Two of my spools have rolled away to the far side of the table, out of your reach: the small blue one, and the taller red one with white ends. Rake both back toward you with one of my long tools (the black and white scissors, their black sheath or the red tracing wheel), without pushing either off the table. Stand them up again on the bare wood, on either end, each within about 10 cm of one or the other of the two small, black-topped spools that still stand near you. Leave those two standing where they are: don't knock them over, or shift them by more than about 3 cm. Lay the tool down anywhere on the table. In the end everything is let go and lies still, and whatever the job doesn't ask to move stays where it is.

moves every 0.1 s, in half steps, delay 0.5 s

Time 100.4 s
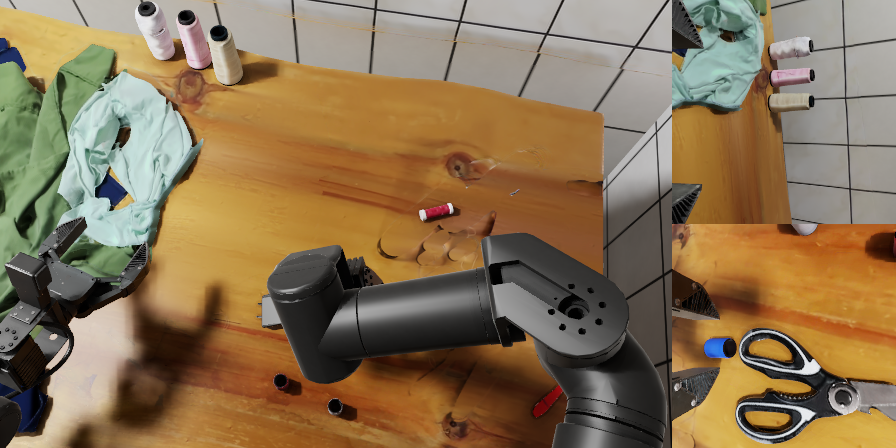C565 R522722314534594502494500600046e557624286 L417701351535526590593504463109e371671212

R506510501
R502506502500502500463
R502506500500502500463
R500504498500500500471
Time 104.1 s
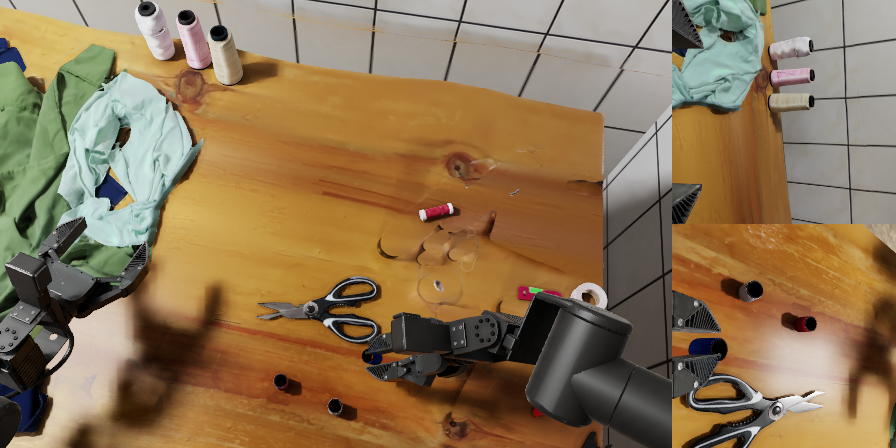C565 R515719299435576502499497600021e610632241 L417701351535526590593504463109e371671212

R497508490498504524490
R498504498499502514490
R498504504
R499498508
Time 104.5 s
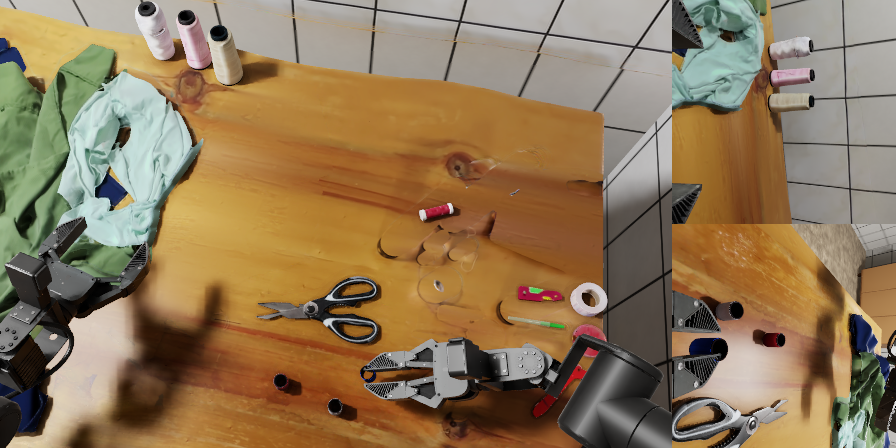C565 R513720293412548502502498600021e611641233 L417701351535526590593504463109e371671212

R499496508
R499496508
R499496508
R499496508
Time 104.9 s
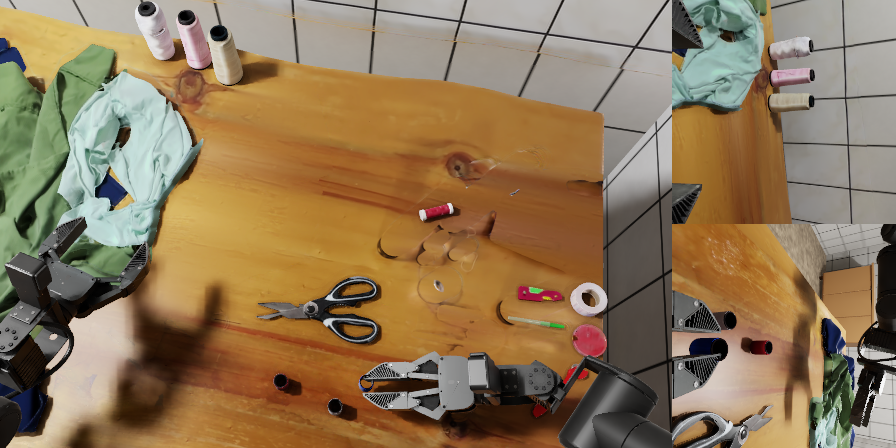C565 R513721290406535503503500600021e610646234 L417701351535526590593504463109e371671212

R501496506
R500498504
hold
hold
hold
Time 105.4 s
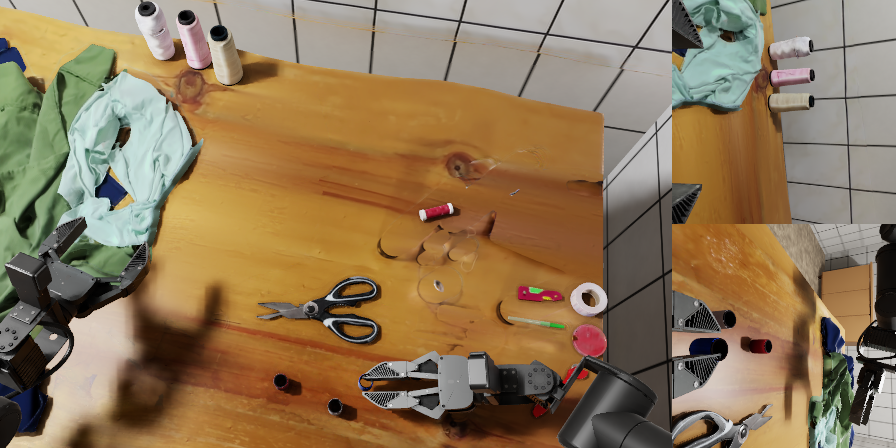C565 R513721291406534503503500600021e609647234 L417701351535526590593504463109e371671212

hold
R500508500
R500516500
R500526498
R500530496
R500528496
R499524494
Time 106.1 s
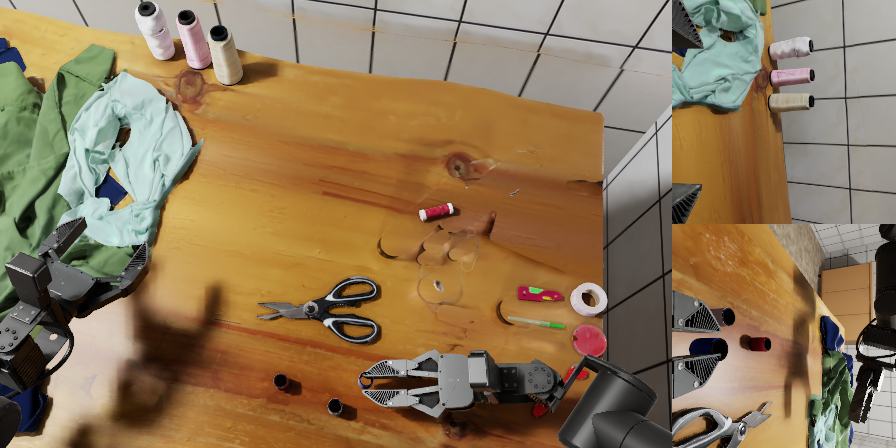C565 R513721292406534504504500600021e609647234 L417701351535526590593504463109e371671212

R499518494
R500512496
R500508496500500498525
R500504496500500498525
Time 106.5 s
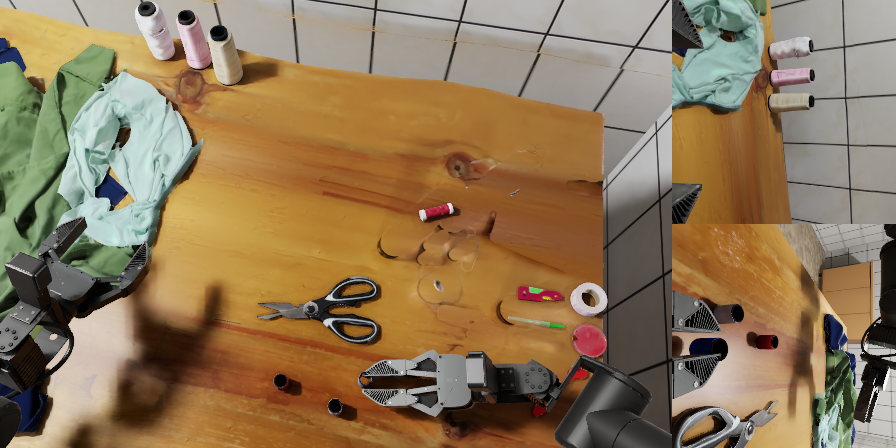C565 R513724292406534504504499600021e608649236 L417701351535526590593504463109e371671212

R500504496498500500521
R502502498498500500508
R502502498
hold
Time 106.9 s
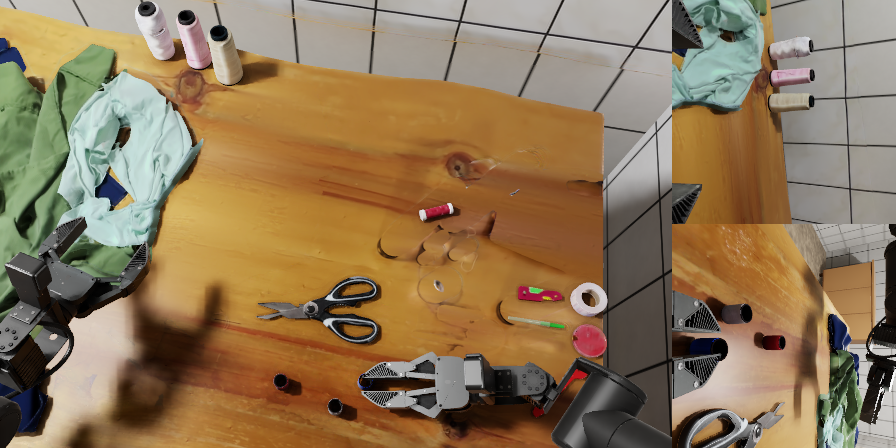C565 R513727292406534504504499600022e607651237 L417701351535526590593504463109e371671212

hold
hold
R510494499
R520484498
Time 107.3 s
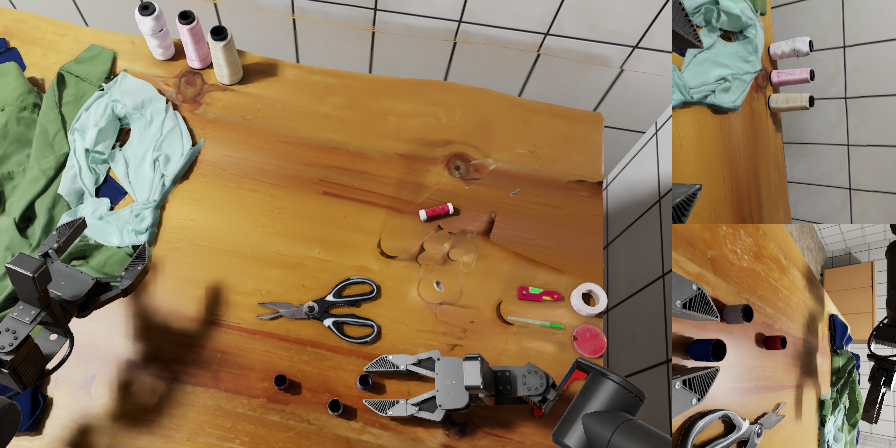C565 R513728292406535504504500600044e607651237 L417701351535526590593504463109e371671212

R533474507502500496500
R540468514503500494500
R540472538504498481500
R538478556505496471500
R531476585510494461500
R528484600511492451500
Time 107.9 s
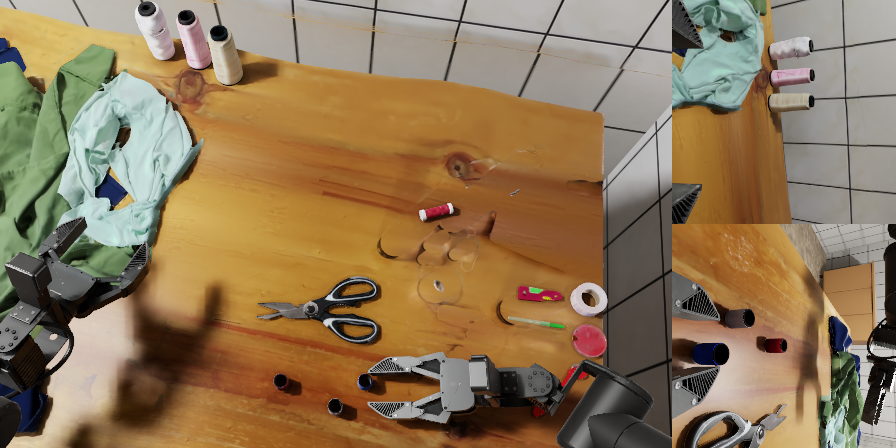C565 R514727291406535503504501600045e608650236 L417701351535526590593504463109e371671212

R521480608513490446500
R517478611513488446500e475482569
R519480611511490447500e464488578
R515482611511490449500
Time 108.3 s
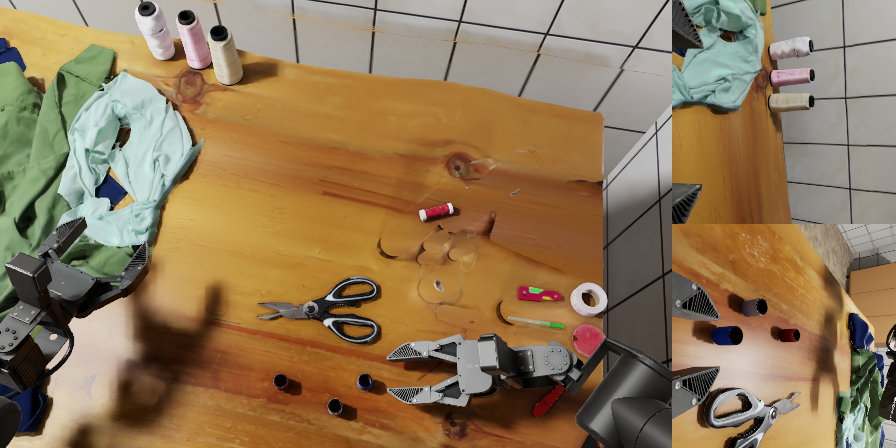C565 R523724297413550501501500600045e610642235 L417701351535526590593504463109e371671212

R519486609511490447500
R519486609509490445500
R521490604509490445500
R521490604509490445500e404486588
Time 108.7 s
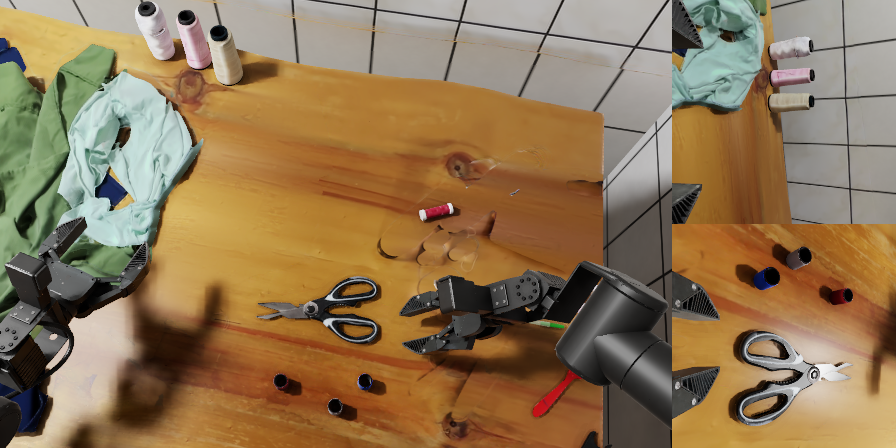C565 R529724314436577499494496600045e608637244 L417701351535526590593504463109e371671212

R522492600509492447500e395492579
R518494597507492449500
R519494587505492453500
R518492581506492457500
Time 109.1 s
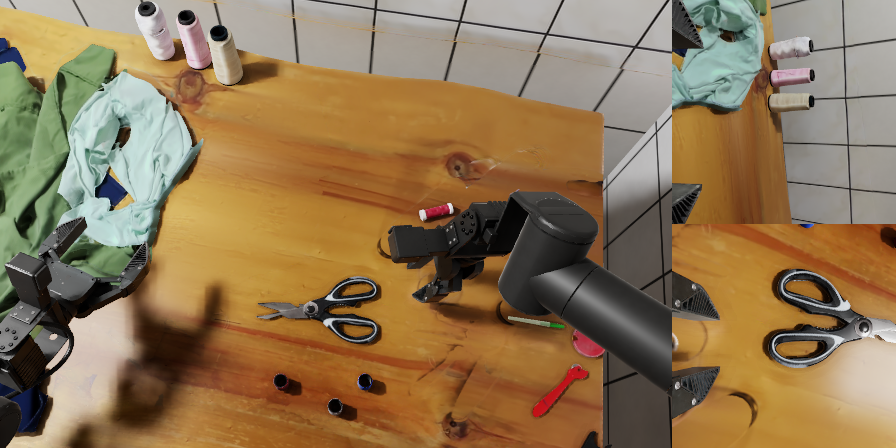C565 R535723334470595500486495599045e596633262 L417701351535526590593504463109e371671212

R516494563505494465500
R511494547505496473500
R504498524503498488500
R501502506
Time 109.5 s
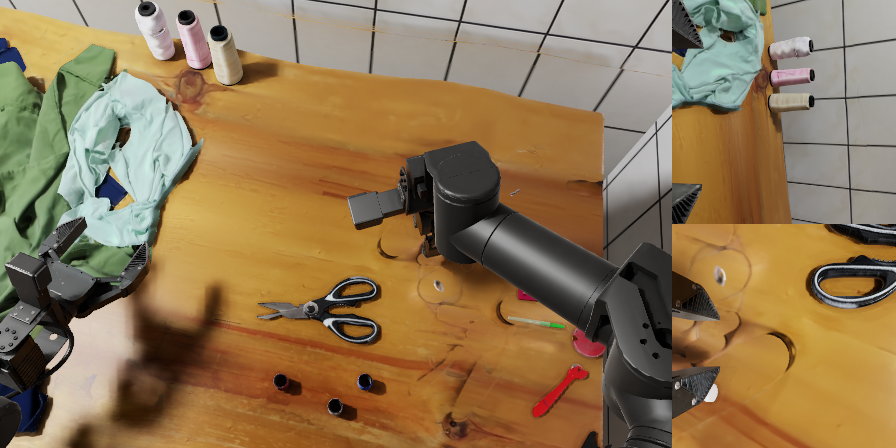C565 R540723356511599505477498597045e574631279 L417701351535526590593504463109e371671212

hold
hold
hold
R502510500
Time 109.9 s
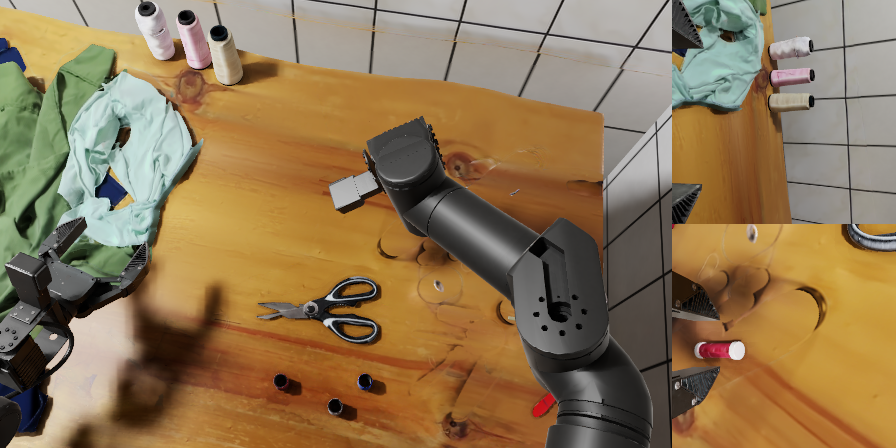C565 R543722367532594509474500596045e557632285 L417701351535526590593504463109e371671212

R504518502
R506526501
R508528501
R508528501
R506524501
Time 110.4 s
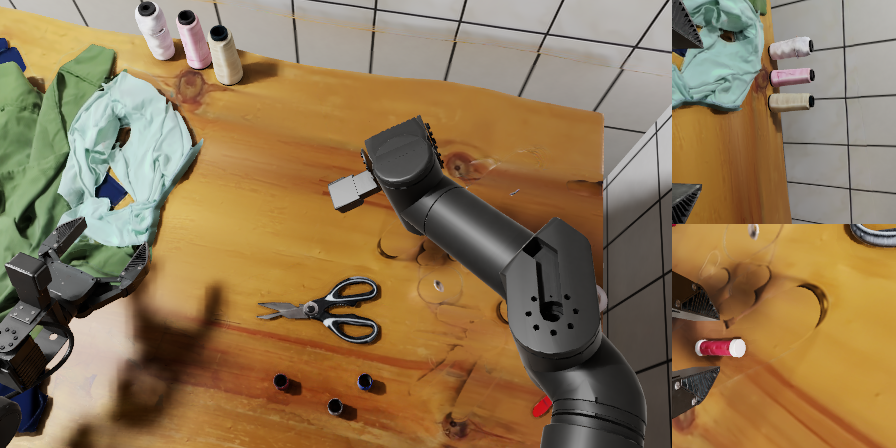C565 R544722368533594509473500596045e556633286 L417701351535526590593504463109e371671212

R504516502
R502510502
R500506502500500500463e498516498
R500504502500500500463e500516498
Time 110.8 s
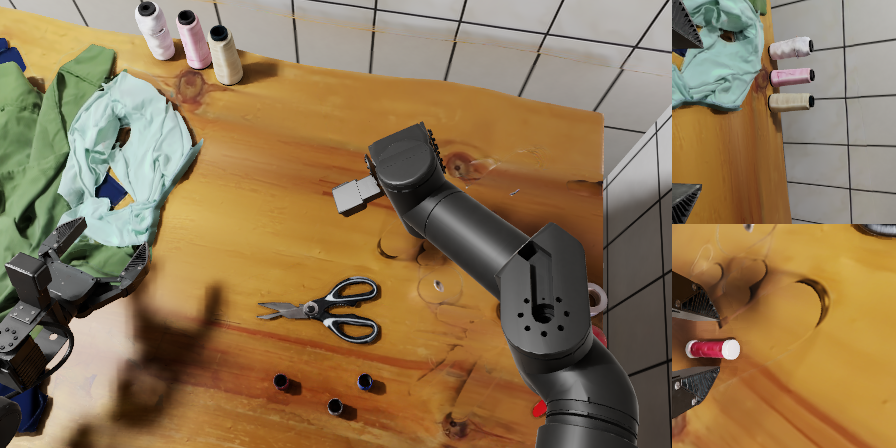C565 R545727368533594509474500596045e555635285 L417701351535526590593504463109e371671212

R496504498500502502471
R500500500500502500490
R500500500500500500490
R498500502500500500490
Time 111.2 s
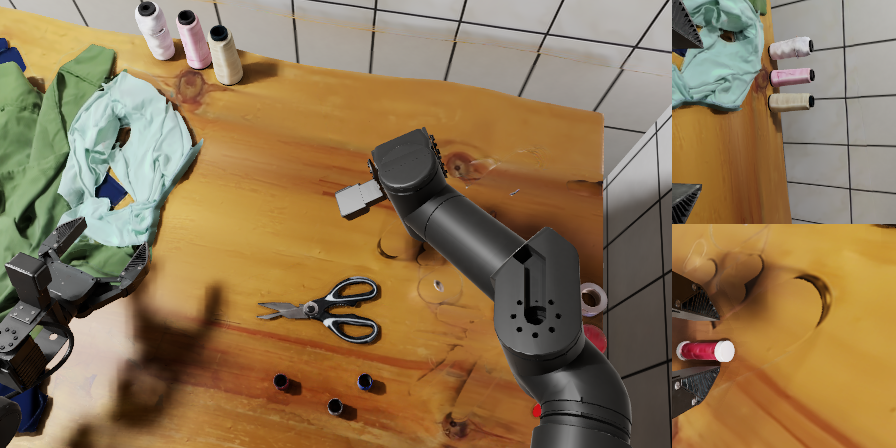C565 R546729368533594509473500596041e554637285 L417701351535526590593504463109e371671212

hold
hold
hold
hold
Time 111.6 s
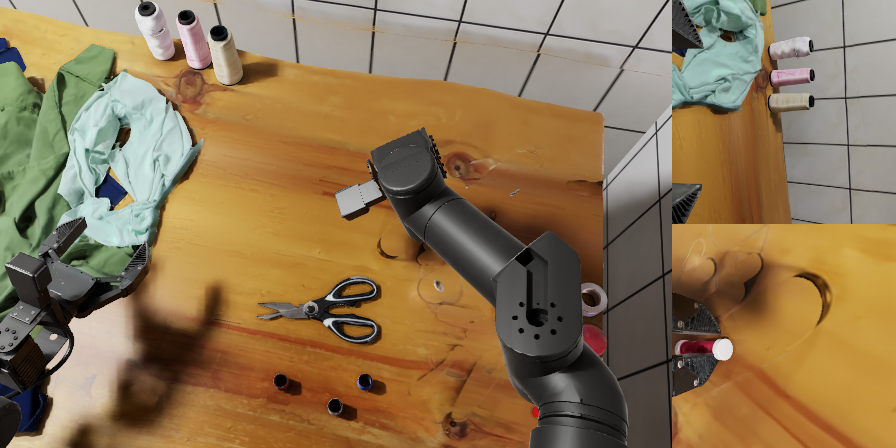C565 R546730368533594508474500597018e554639285 L417701351535526590593504463109e371671212

R498486496
R497472492500500504490
R494450477501504514490
R490438461502506522490
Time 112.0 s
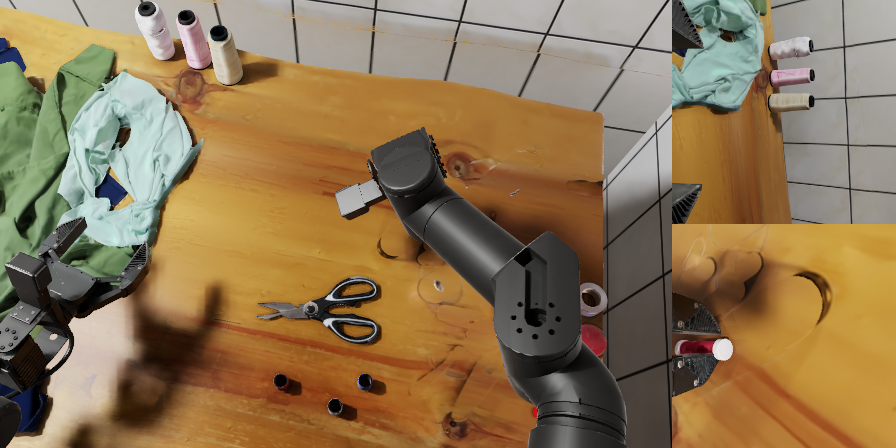C565 R546730368533594508474500597018e554639285 L417701351535526590593504463109e371671212

R479436436501508534490
R471438416500510544490
R472440404501512548490
R470444403501512548490e616516414
R467456397499512550490e605532403
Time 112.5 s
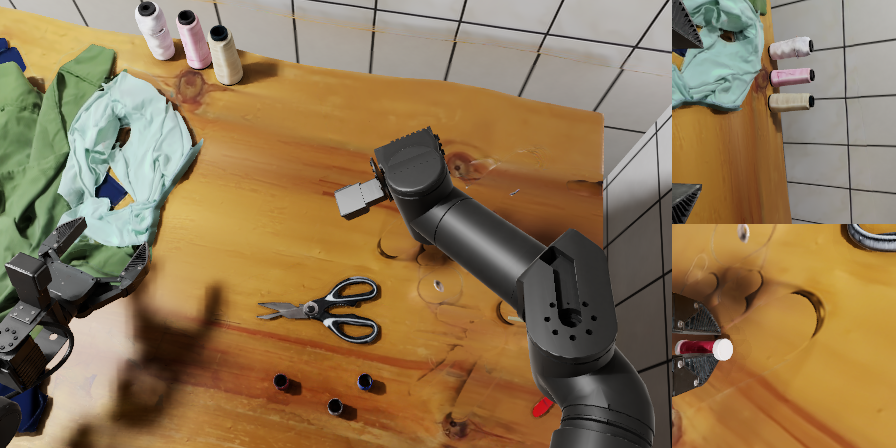C565 R544725364527596508476499597018e563635283 L417701351535526590593504463109e371671212

R465468391497512555490
R469476389499514552490
R471482388499514552490
R470496384497512553490
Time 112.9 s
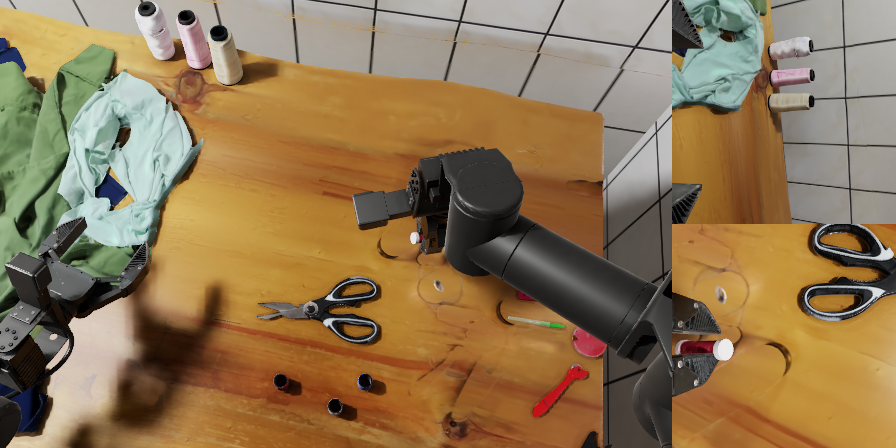C565 R538713347498600507484493598018e586631271 L417701351535526590593504463109e371671212

R474506386497512553490
R474520384495512551490
R474530382495514549490
R476540384493514547490
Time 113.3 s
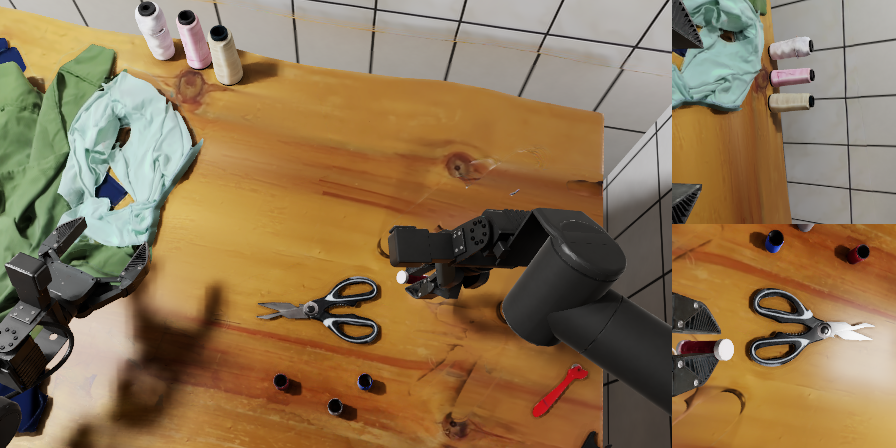C565 R530706325461592508496490599019e604636250 L417701351535526590593504463109e371671212

R476546386492512545490
R480546402492510541490
R483546409492508537490
R489538431495508527490
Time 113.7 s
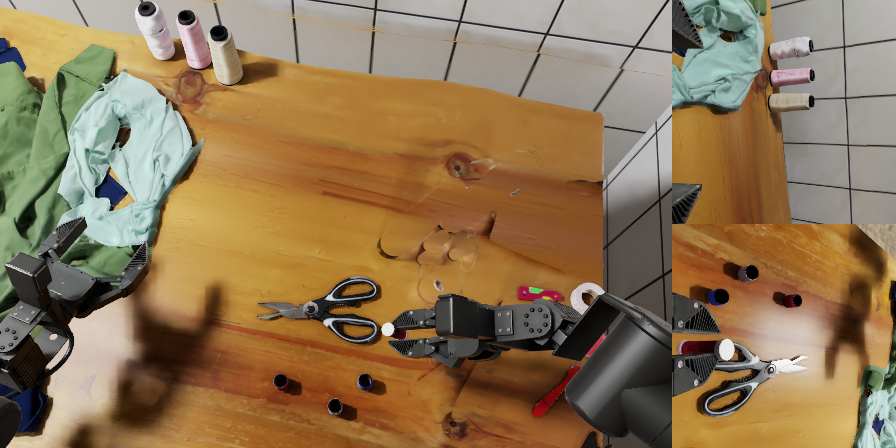C565 R522706304430570513508489599018e614635227 L417701351535526590593504463109e371671212

R490532443494506519490
R495518470497502510490
R499512488
hold
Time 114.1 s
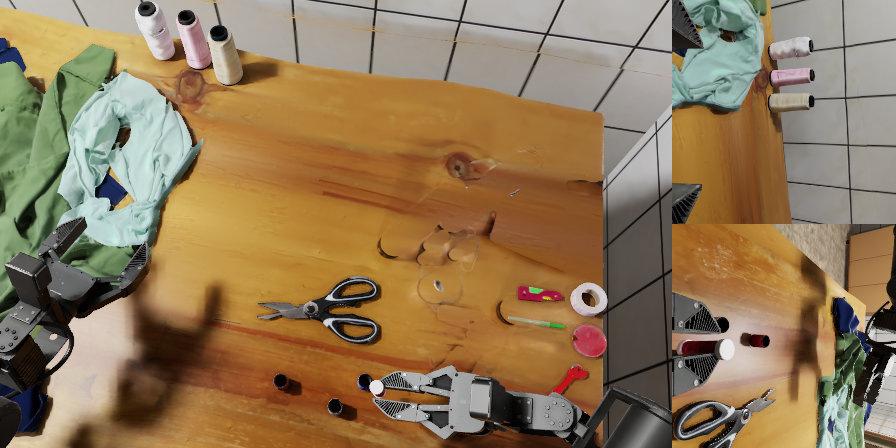C565 R517710287414547517517494598018e616635216 L417701351535526590593504463109e371671212

hold
hold
R500510498
R500518498
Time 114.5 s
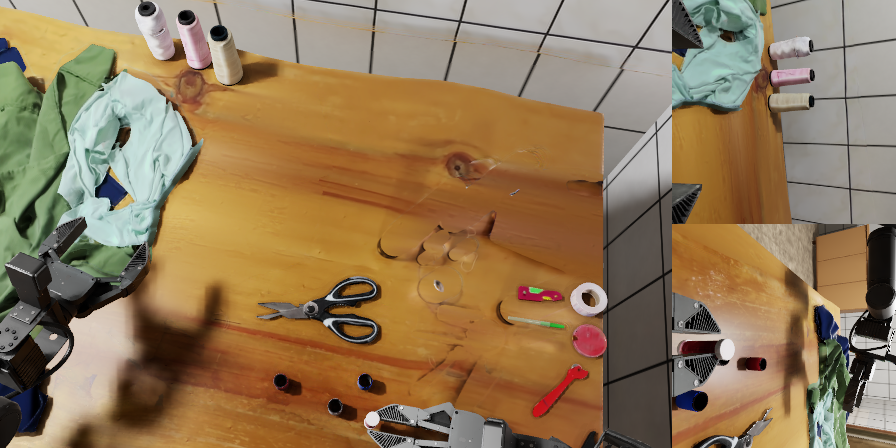C565 R515716276408534520521500598018e615639215 L417701351535526590593504463109e371671212

R500524498
R500526500
R500526500
R500522498
R500516498
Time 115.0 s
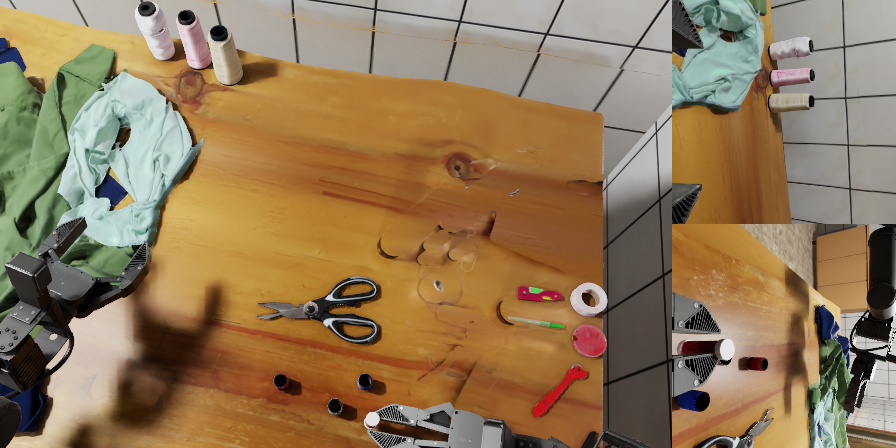C565 R515716276408534520521499598018e615640215 L417701351535526590593504463109e371671212

R500510500
R500506500498500500528
R502506500498502498528
R502504498500502498523
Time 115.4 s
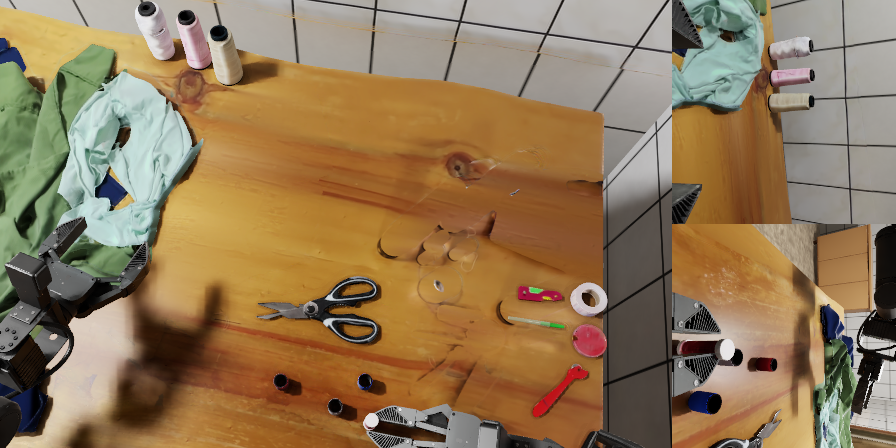C565 R515722276408534520521499598018e614643217 L417701351535526590593504463109e371671212

R502500498500500500509
hold
hold
hold
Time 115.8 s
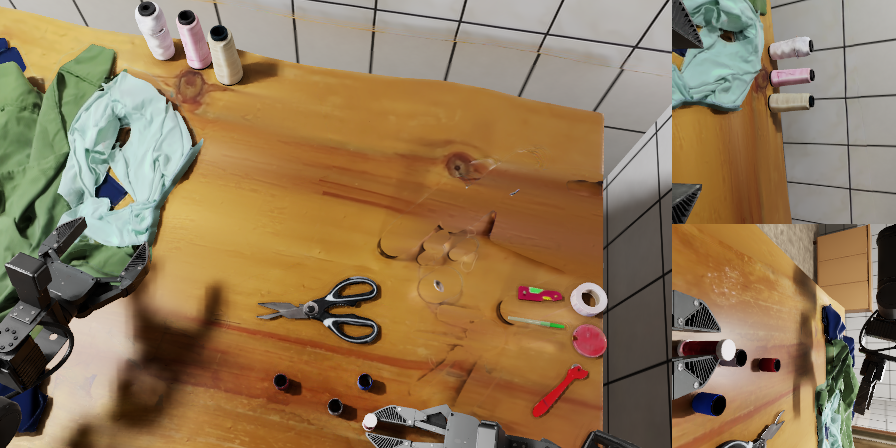C565 R515723276408534520521500598030e613644217 L417701351535526590593504463109e371671212

hold
R508494499
R518486496
R530474495
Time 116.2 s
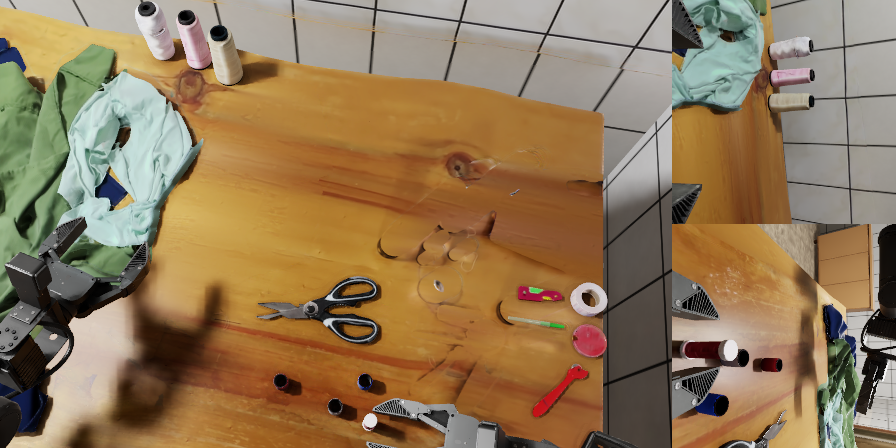C565 R515723276408534520521500598045e613644217 L417701351535526590593504463109e371671212

R536464494
R540452494
R542442496
R540436498
R538434498
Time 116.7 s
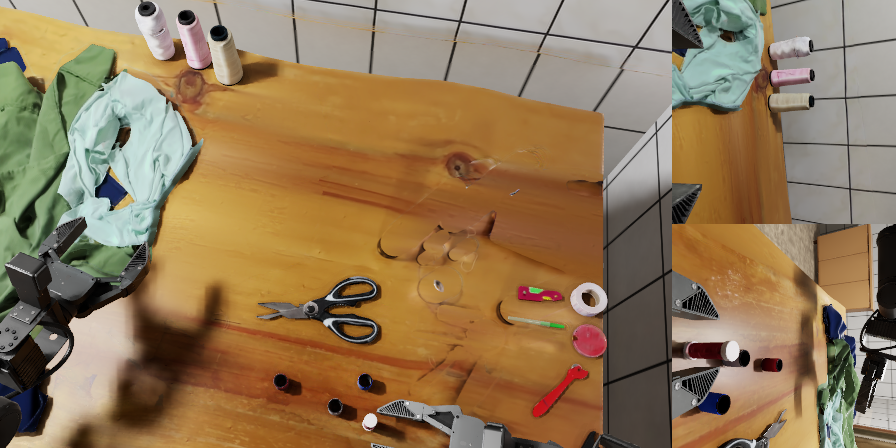C565 R516722276408535520521500598045e614643216 L417701351535526590593504463109e371671212

R532442497
R526454499
R512474501
R504488504
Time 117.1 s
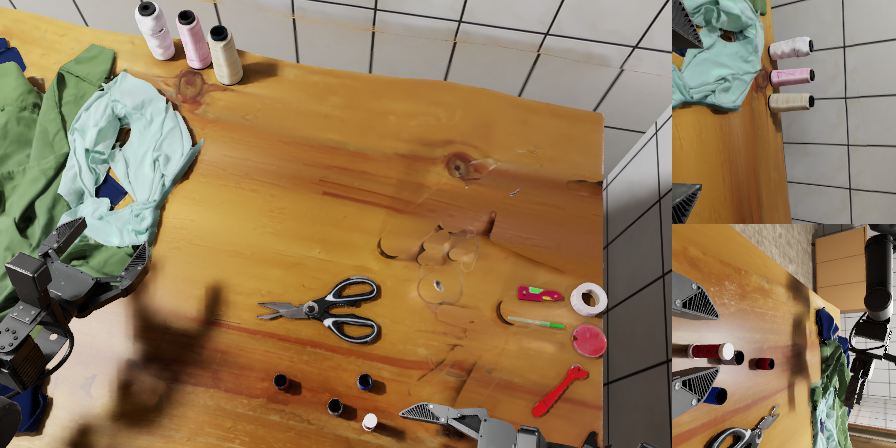C565 R525713273408534520521501598045e616633210 L417701351535526590593504463109e371671212

R500494502
R500496502
R500496502
R498496502
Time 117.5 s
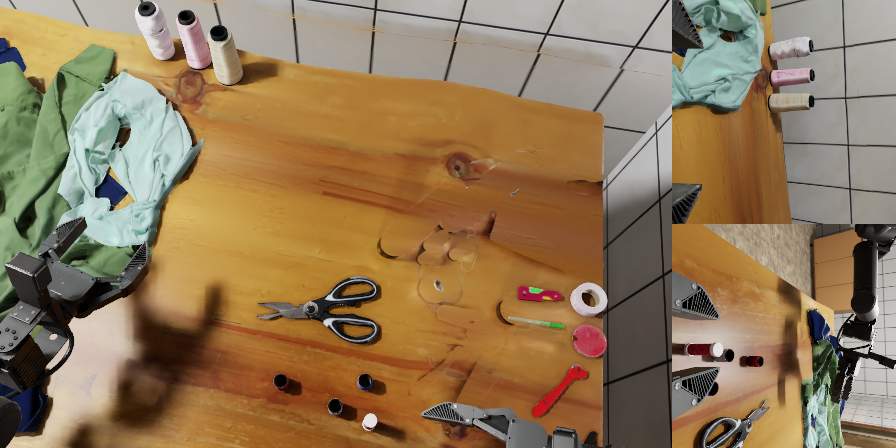C565 R531703272408535520521501598045e616625205 L417701351535526590593504463109e371671212

hold
hold
hold
hold
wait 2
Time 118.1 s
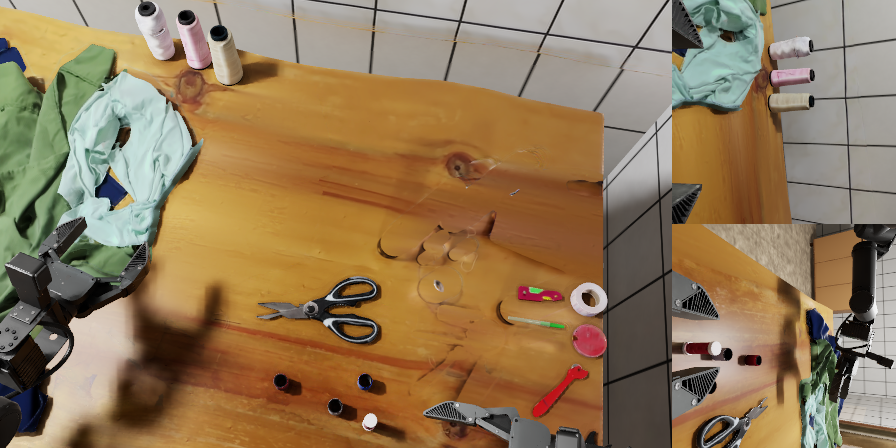C565 R531702272408534520521500598045e616624205 L417701351535526590593504463109e371671212

hold
hold
hold
hold
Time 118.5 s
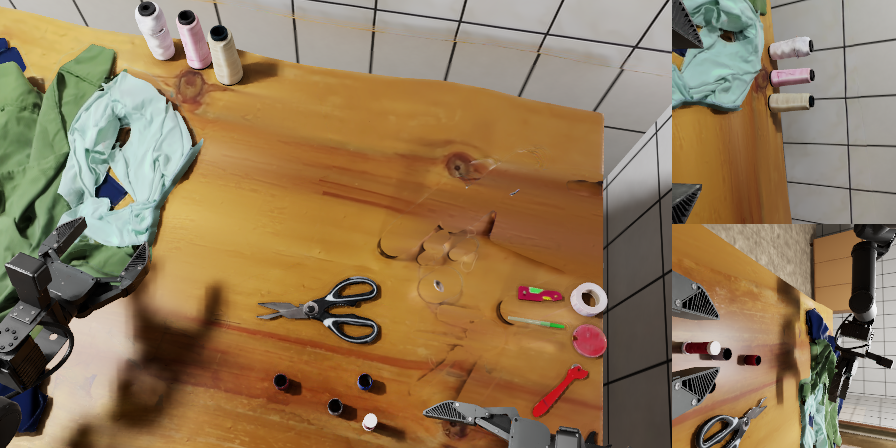C565 R531702273408534520521500598045e616624205 L417701351535526590593504463109e371671212

hold
hold
hold
hold
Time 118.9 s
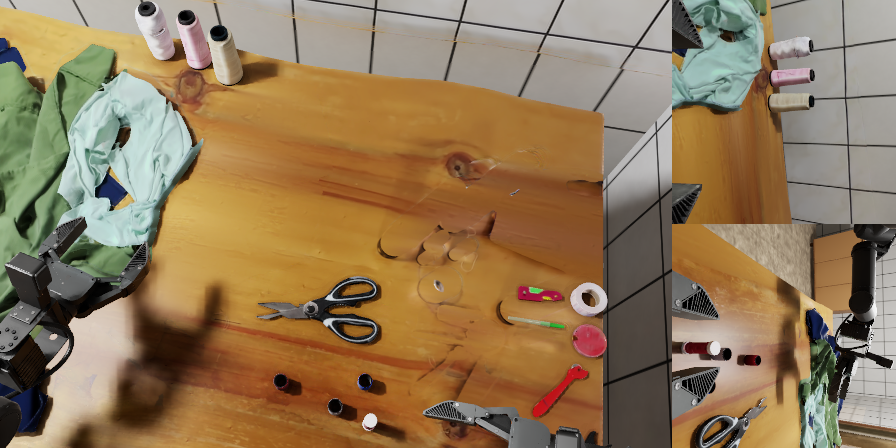C565 R531702273408534520521500598045e616624205 L417701351535526590593504463109e371671212

done
